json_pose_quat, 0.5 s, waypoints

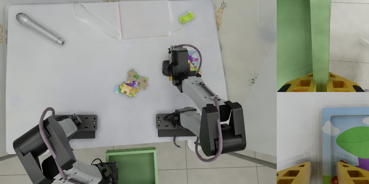R 263 -206 16, 50 -1 -87, -3 -100 0, 30. L -202 85 -22, -8 -5 -100, -5 100 -5, 7. Camera -1 7 859, 16 -7 -98, -2 -100 7
{"right": {"position": [0.263, -0.206, 0.016], "rotation": [0.003, 0.966, -0.013, 0.257], "gripper": 0.030}, "left": {"position": [-0.202, 0.085, -0.022], "rotation": [0.041, 0.023, -0.999, 0.025], "gripper": 0.007}}

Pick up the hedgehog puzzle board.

{"right": {"position": [0.262, -0.207, 0.014], "rotation": [0.004, 0.967, -0.014, 0.253], "gripper": 0.000}, "left": {"position": [-0.173, 0.098, -0.040], "rotation": [0.000, 0.028, -1.000, 0.011], "gripper": 0.000}}
